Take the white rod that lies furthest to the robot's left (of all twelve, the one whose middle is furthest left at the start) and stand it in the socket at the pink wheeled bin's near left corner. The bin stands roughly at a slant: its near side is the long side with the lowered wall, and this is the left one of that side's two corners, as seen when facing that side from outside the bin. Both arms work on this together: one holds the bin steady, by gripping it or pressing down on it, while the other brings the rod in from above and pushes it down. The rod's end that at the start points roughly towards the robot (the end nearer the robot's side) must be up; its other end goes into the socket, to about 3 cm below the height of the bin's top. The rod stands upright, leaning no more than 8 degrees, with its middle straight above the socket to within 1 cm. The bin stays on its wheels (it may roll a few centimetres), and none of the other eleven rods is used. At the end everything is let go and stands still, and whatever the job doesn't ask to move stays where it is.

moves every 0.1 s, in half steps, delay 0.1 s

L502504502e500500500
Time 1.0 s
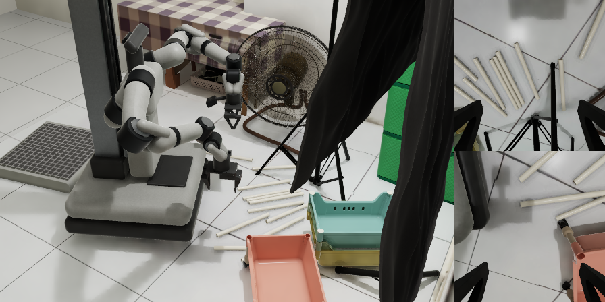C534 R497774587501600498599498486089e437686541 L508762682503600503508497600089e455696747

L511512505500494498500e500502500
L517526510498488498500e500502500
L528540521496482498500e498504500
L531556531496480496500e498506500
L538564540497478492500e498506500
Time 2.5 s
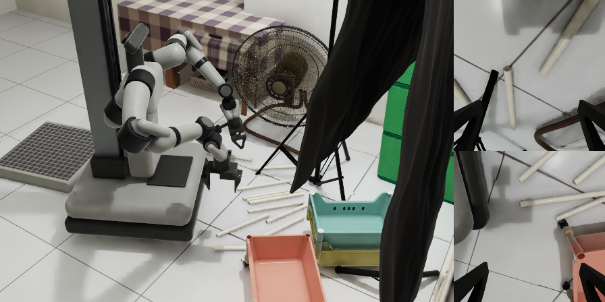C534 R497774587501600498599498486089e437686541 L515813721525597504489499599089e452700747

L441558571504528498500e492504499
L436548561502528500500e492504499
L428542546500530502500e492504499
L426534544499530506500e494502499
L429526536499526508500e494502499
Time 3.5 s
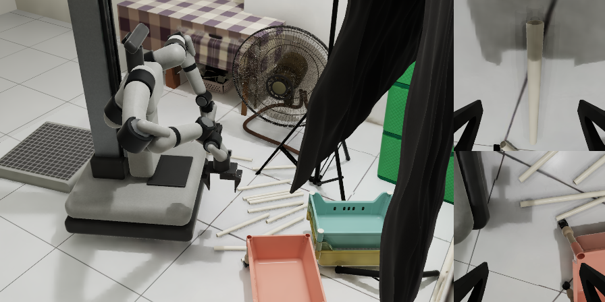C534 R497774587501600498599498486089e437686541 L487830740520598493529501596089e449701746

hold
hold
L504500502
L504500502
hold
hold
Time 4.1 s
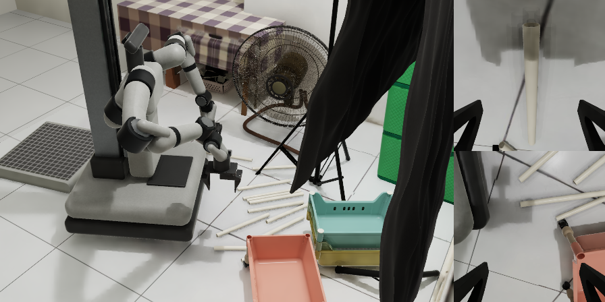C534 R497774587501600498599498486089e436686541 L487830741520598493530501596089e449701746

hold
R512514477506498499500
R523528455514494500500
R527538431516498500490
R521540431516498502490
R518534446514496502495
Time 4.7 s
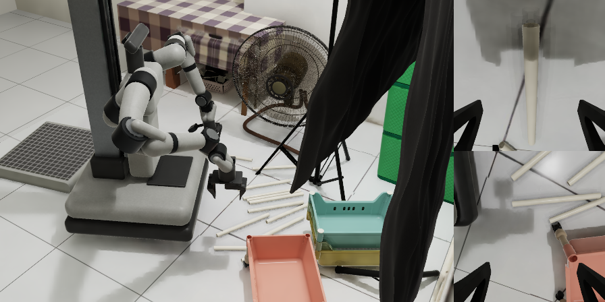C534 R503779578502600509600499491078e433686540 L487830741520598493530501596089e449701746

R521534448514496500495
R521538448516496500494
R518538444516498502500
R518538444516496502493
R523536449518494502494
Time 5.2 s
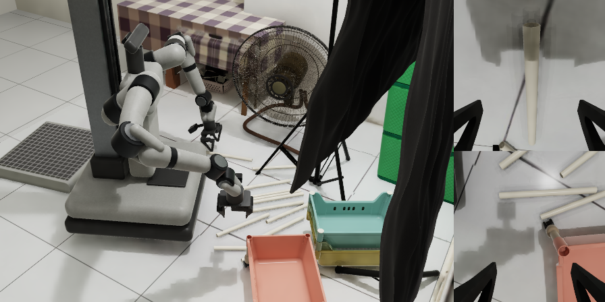C534 R510787564503598522600499495070e434691539 L487830741520598493530501596089e449702746

R521538455516494502500
R519540456516494502494
R521540455518494502494
R519538454518496502500
R516538462519496504494
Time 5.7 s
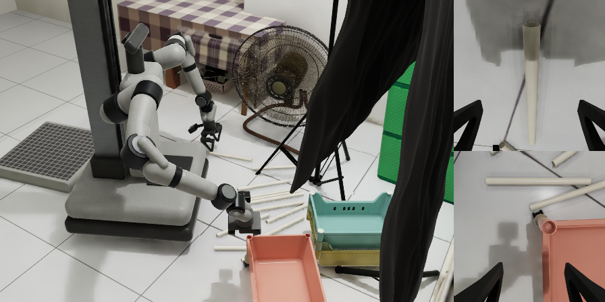C534 R517795550501594535600499500060e439701540 L487830741520598493530501596089e449702746

R515534470516494502494
R514530476512494503500
R510526483510496503500
R505518493506498501500
R502516496504498502500
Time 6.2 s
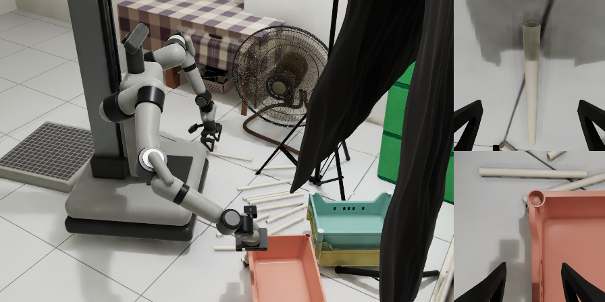C534 R521800543500589545600499502054e446713543 L487830741520598493530501596089e449702746

R503514490504496502500
R505514487504498502500
R502514496504498502500
R500514500
R502512496504498502500
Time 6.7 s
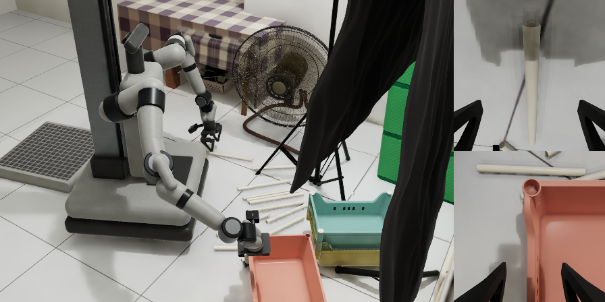C534 R522802540499588547600499504054e450718546 L487830741520598493530501596089e449702746

R499510494e528514521
R500512498504498502500
R502508500
R508498503
hold
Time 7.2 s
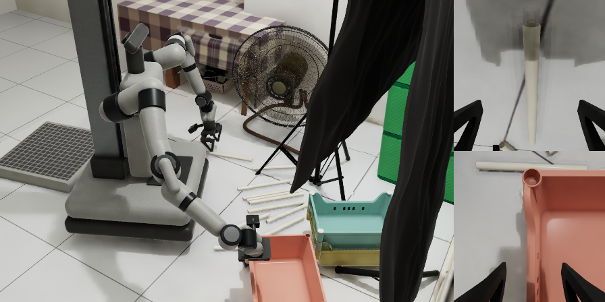C534 R522804539498587550600500504054e455721549 L487830741520598493530501596089e449702746

hold
hold
hold
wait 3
R500510504500500500495 L502510500500500500494
R501518508500500500495 L504520500500500500494
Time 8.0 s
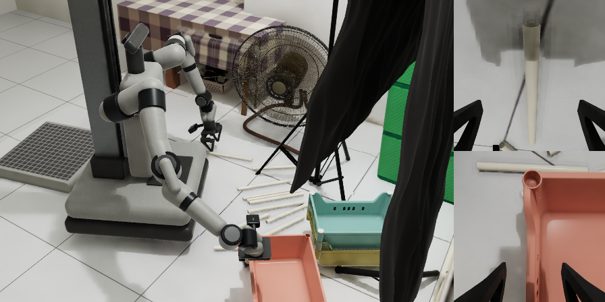C534 R522804539497587549600500505053e455721550 L487831741520598493530501596088e449702746

R501516510 L502516496
R501516508 L501518492500500500488
R497522506 L504518498500500500488
R495524509502504500500 L504520498500500500493
R495522511502504500493 L502518498500500500488
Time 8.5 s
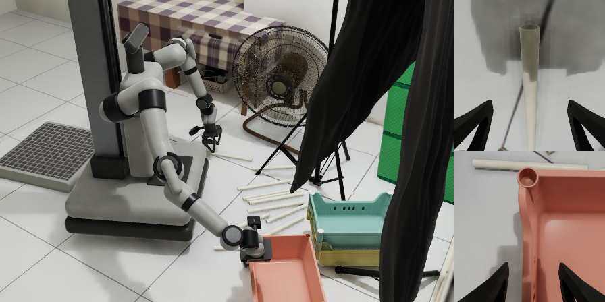C534 R523807540498587549600500505049e457723551 L487834741520598494530500595070e450705746

R497520506500502500493 L500518496500500500488
R498518504e509506509 L502516496498500500494
R503514508 L502516496
R503512508 L502514498500500500488
R505508506 L500512496500500500488
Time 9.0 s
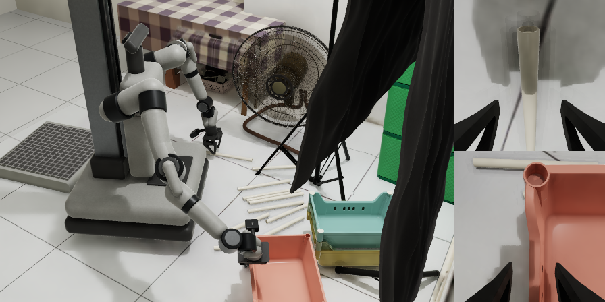C534 R522811541497587549600501505041e458725553 L488838741520598493530501595055e451709745

R500512504 L500512498500500500493
R500512504 L502512500
R497516506 L502512498
R495516507 L500510496
R494514505 L500510496
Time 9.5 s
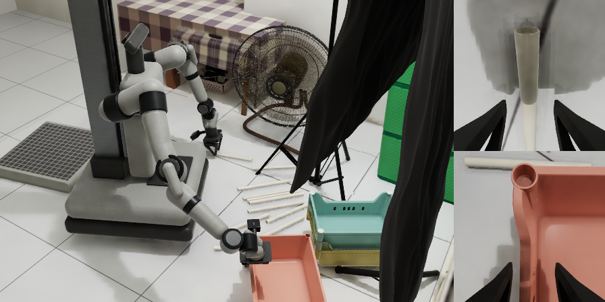C534 R524812542499587549600499504041e458727554 L489840741520598493530500595044e452711744

R494514505 L500512498
R496514504 L502512498
R494516505 L500512498
R495516509 L500512496
R495514509 L500510498
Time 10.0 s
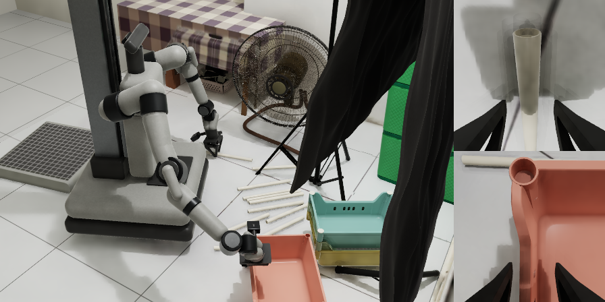C534 R523815542499587549600499504041e458729555 L489842741520598494530500595044e452713744

R496508504 L498508498
R496504500 L498504498
R498504500
R498504500
R496506502
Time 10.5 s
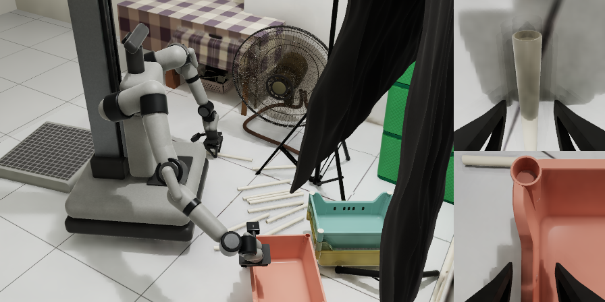C534 R523815543499587549600499504041e458730556 L489843741520598493530500595044e452714743

R496504504
Re504494502
R506496497
R507494493
hold
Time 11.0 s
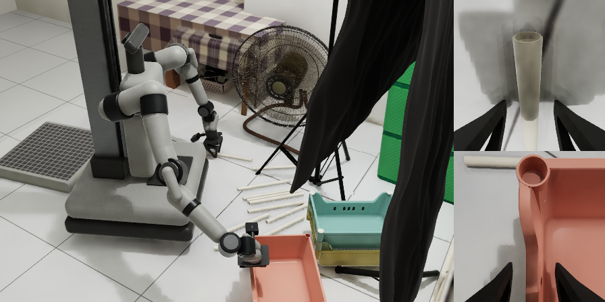C534 R522816543498587549600500503041e458731556 L489843741520598493530500595044e452714743

R499502506
hold
R502498496
R504496496
hold
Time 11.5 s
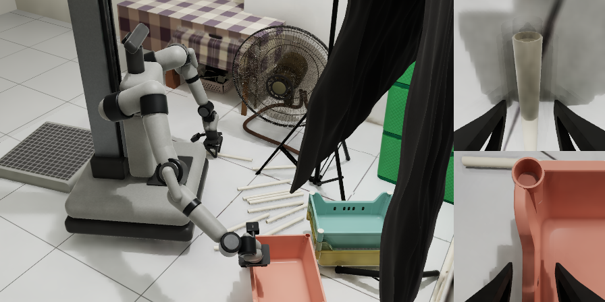C534 R523816543499587549600499503041e459731556 L489843741520598493530500595044e452714743

R496504502
hold
hold
R500498498500502500460 L500500500500500500460
R500500500500502500460 L500500500500500500460
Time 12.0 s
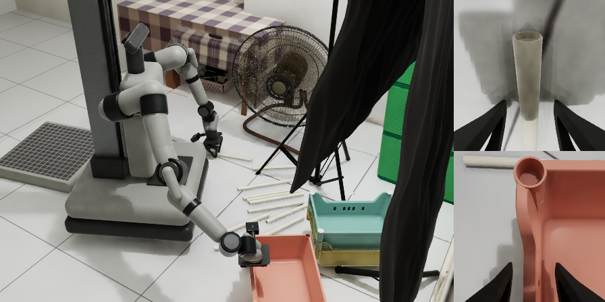C534 R522817544497587549600501505027e459731556 L489843741520598493530500595030e452714743

R502498498500502500474 L500500500500500500471
R502496496500502500495 L500500500500500500486
L500500500500500500486
L500500500500500500486
hold
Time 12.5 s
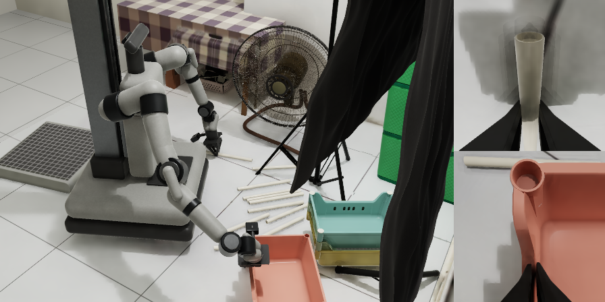C534 R522816544498587549600500504005e459730556 L489843741520598493530500595015e452714743

hold
hold
hold
hold
L500488500
L500476500
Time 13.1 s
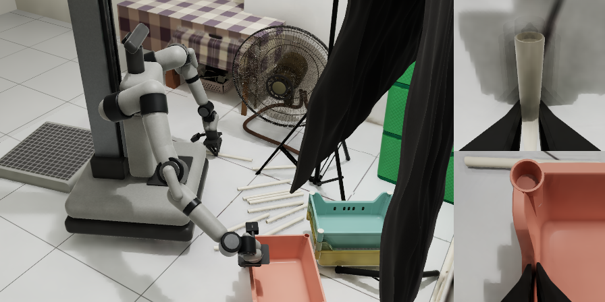C534 R522816544497587549600501504005e459730556 L489843741520598493530501595015e452714744

L500468504
L501464510
L499464510
L497466508
L499466510
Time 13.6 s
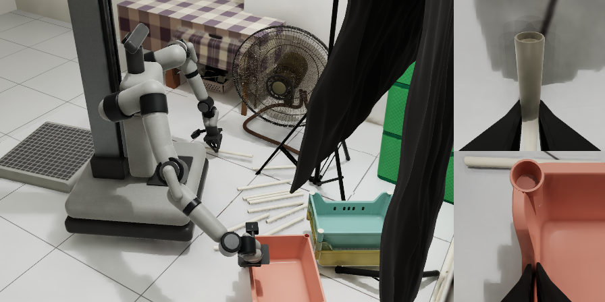C534 R522816544497587549600501504005e459730556 L490836740521598492530501595015e451708745

L499478510
L497490508
L494498505
L496498504
L497498506
L496498504
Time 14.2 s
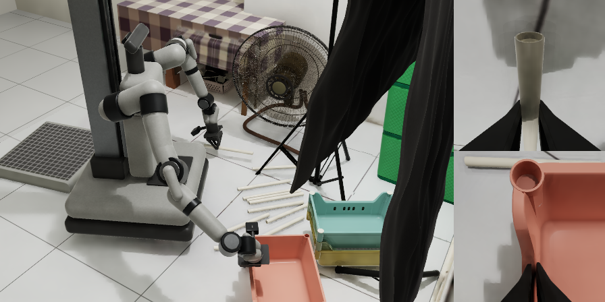C534 R522816544497587549600501504005e459730556 L490833740521598492530501595015e451705746

L498498504
hold
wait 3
L503494494498498500490e500496500
L515480474494492499490e500486500
L531460450488484497490e498474502
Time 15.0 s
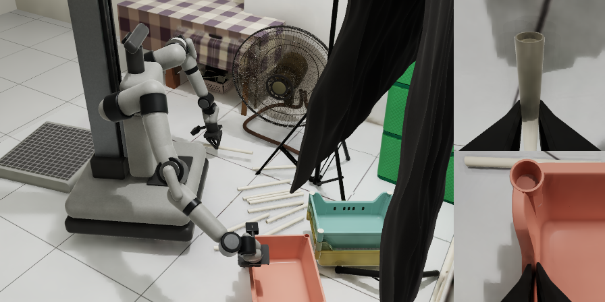C534 R522816544497587549600501504005e459730556 L490832739520598492528502596015e450704746

L544440425481480496490e498464502
L547424409476476499490e494456503
L545408397472476499490e492450503
L532402388470478503490e488448501
L528396388472480503490e486448500
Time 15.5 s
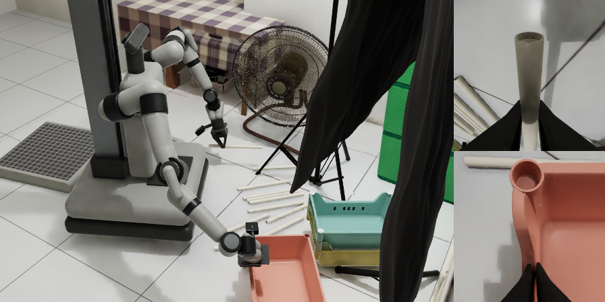C534 R522816543497587549600501504005e459730556 L499815716523595477509522597015e449695746

L513402392473484507490e484454500
L500414407475488507490e486462500
L499432432483492506490e488470499
L500456460490494503490e492480499
L500482486e496492500
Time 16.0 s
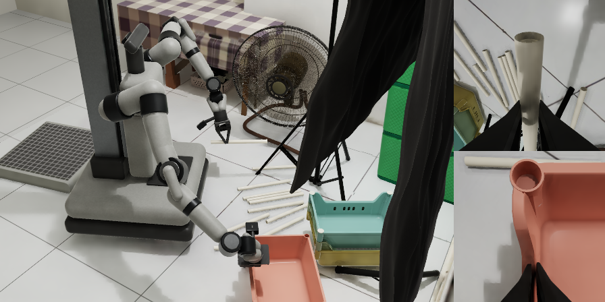C534 R522816543497587549600501504005e459730556 L501794692521589460495542591015e446685746

hold
hold
hold
hold
L505502493498500500490e504506500
L516502478494496499490e512516499
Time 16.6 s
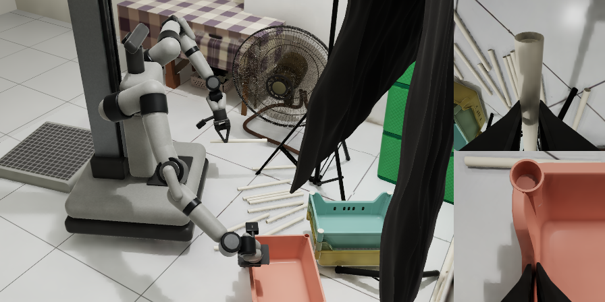C534 R522816543497587549600501504005e459730556 L500792692521589459494543590015e446685746

L531504454486492500490e522528498
L546506427478486498490e534546496
L562504405472482499490e543560491
L566500388468478501490e549570487
L571496372462474506490e552580478
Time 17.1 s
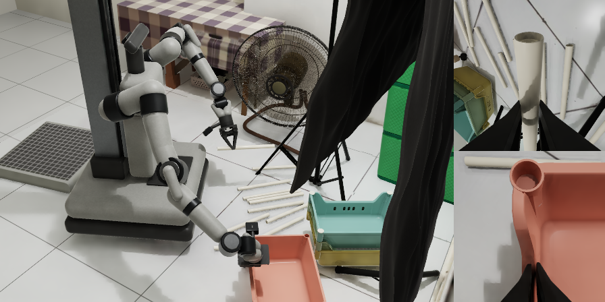C534 R522816543497587549600501504005e459730556 L511792672527579445483560578015e454696744

L575492359457468511490e555590470
L576488349455466515490e556596458
L572484341454464521490e555600446
L565476338451462527490e551602434
L557472339451462535490e546600423
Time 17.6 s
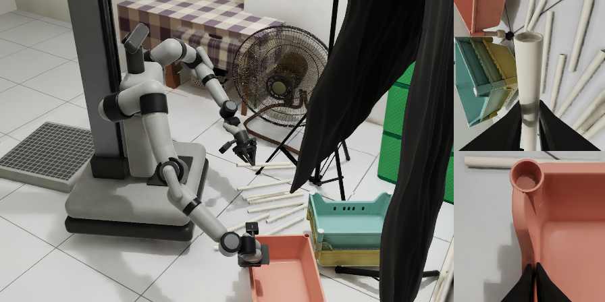C534 R522816543497587549600501504005e459730556 L528788640536561429455577545015e465715735

L547472340452464543490e541596413
L537468339451466550490e534590404
L523462341451470553490e527580397
L508458346456476557490e521570393
L496452354458482559490e515558394
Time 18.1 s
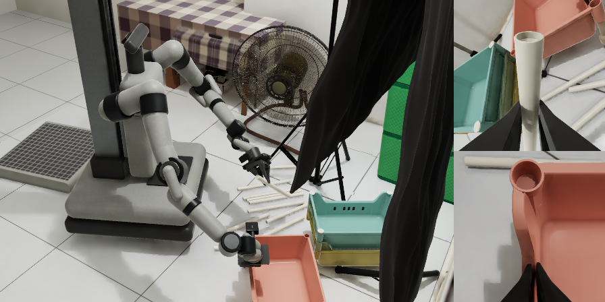C534 R522816543497587549600501504005e459730556 L538780602537545419419558496015e474736713

L487446361460486561490e509546394
L478442370462492558490e505536399
L473436382466498554490e502526407
L471436397469500550490e499518416
L471440415472502543490e498512428
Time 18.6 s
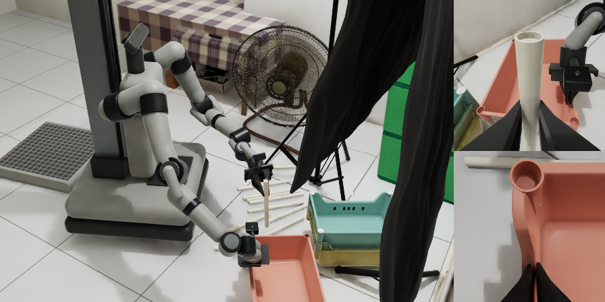C534 R522816543497587549600501504005e459730556 L533764568522531408403502477015e476746689

L473448433478504537490e498506442
L483462454485504526490e500502458
L491478473492502515490e499500474
L497496488499500508490e499500488
L502506498
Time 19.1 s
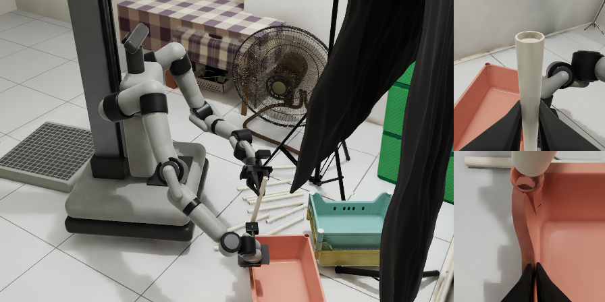C534 R522816543497587549600501504005e459730556 L528755558514523404404481482015e476748679

L504508502
L504506500
L502506500
L502502500
hold
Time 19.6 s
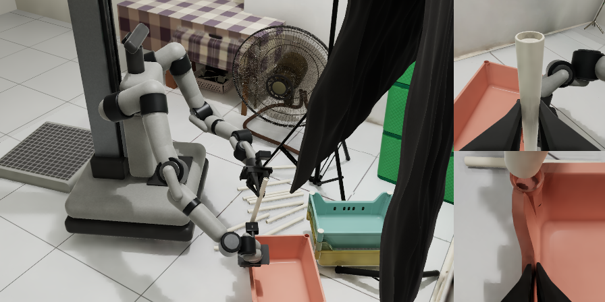C534 R522816543497587549600501504005e459730556 L529756558514524404404480481015e476748678

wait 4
L500504502
L498508502
L498512502
L496514502
L496512502
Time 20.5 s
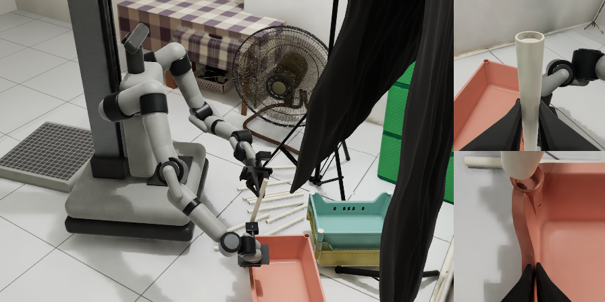C534 R522816543497587549600501504005e459730556 L529757558514524404404479481015e475748678

L496510502
L496514504
L498516504
L498512504
L496508502
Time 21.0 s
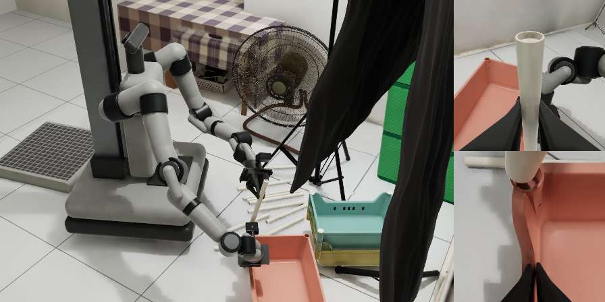C534 R522816543497587549600501504005e459730556 L529758558515524404404479480015e475749679

L496504500
L496502500
L496502500
L496502500
hold
hold
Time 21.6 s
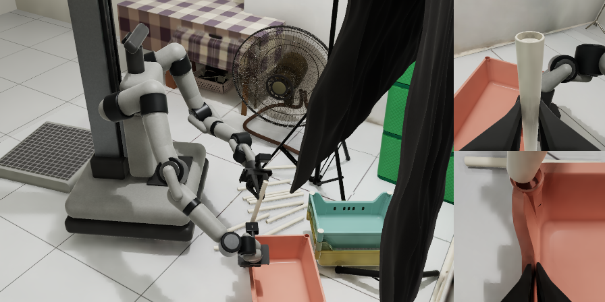C534 R522816543497587549600501504005e459730556 L529759559515524404404479480015e475749679

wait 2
L498504498
L496508498
L500508498
L504508500
L508504501
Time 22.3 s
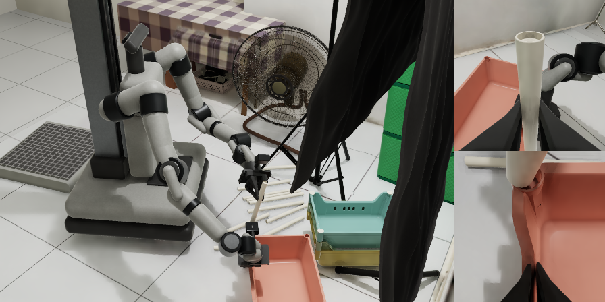C534 R522816543497587549600501504005e459730556 L528760558515523404404479480015e474749679

L510504501
L508508501
L508510501
L506510499
L504512500
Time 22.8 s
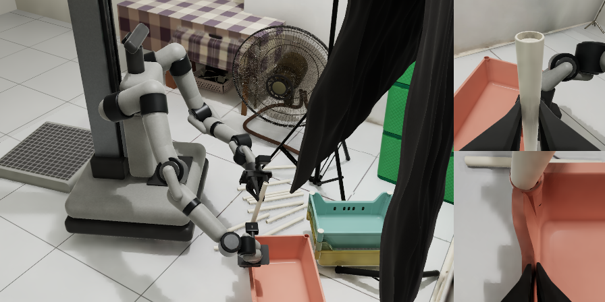C534 R522816543497587549600501504005e459730556 L529761558514523404404479481015e474749679

L500508500500500498490
L496504500500500496490
L496502500499500494490
L494500503501500494490
L494504503501498494490
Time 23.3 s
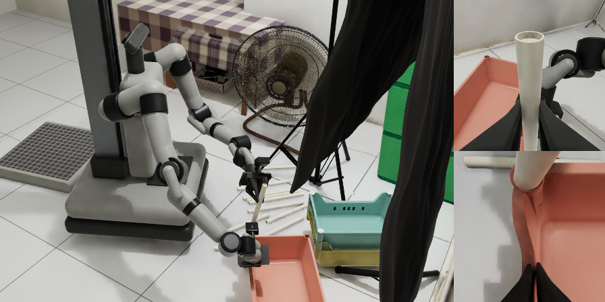C534 R522816543498587549600500504005e459730556 L528762558514523404404481481015e474749679

L494506503
L494506503502498496490
L494506503
L498506502
L500506504
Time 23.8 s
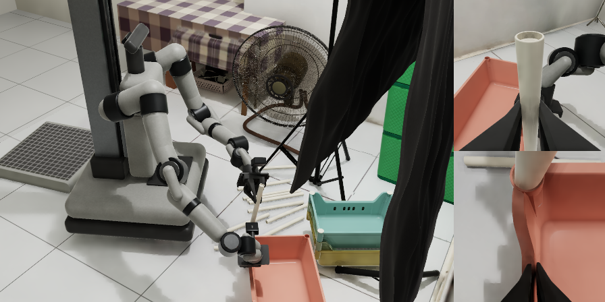C534 R522816543498587549600500504005e459730556 L527763558515523404403485481015e473750680

L500506504
L500506502
L500504502
L500506502
L500504502
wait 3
L492502501501500494490
L486502500501500490490
L484504500501500490490
L490502501499500494490
L490500501499500494490
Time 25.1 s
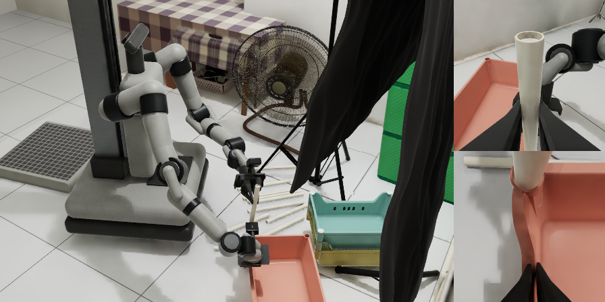C534 R522817544498587549600500504005e459730556 L524763558517522404402491481015e473751681

L490502499499500492490
L488502499501500492490
L490502499
L494498499500500496490
L494500499
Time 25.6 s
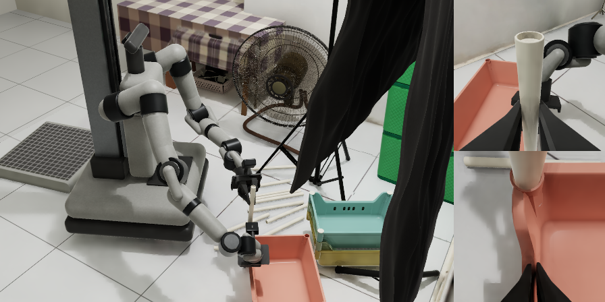C534 R522817544498587549600500504005e459730556 L522764558518522404402496480015e472751682

L494504499500500496490
L494504499
L494504499500500496490
L494502499
L496502498
